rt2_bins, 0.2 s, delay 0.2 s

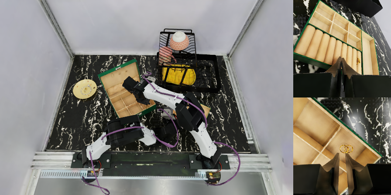R 331 27 61, 48 -16 -86, -33 -94 -1, 12. L 243 -175 39, 88 -46 -15, -30 -77 57, 0. Camera -164 4 951, 50 2 -86, 1 -100 -1

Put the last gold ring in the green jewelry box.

0 123 106 141 129 128 123 218 128 128 128 128 128 128 255
